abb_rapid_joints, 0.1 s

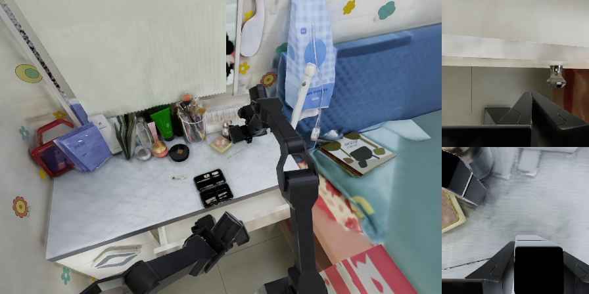R joints -6 138 124 -55 -5 -12, 551 -280 59, 37 4 -93, 11 -99 0, 17. L joints -58 106 49 -8 -9 -64, 222 -81 -24, 36 -29 -89, 8 -94 34, 0. Camera 7 -15 747, 60 -16 -79, -26 -97 0
T_ROB_R: MoveAbsJ [-6.4,137.7,124.1,-55.2,-4.5,-12.3], vmax, fine, tool0;
T_ROB_R: g_MoveTo 16.9;
T_ROB_L: MoveAbsJ [-58.3,105.6,49.2,-7.5,-8.7,-64.3], vmax, fine, tool0;
T_ROB_L: g_MoveTo 0.0;

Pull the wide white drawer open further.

T_ROB_R: g_MoveTo 0.4;
T_ROB_L: MoveAbsJ [-58.0,105.4,51.3,-12.2,-8.9,-63.4], vmax, fine, tool0;
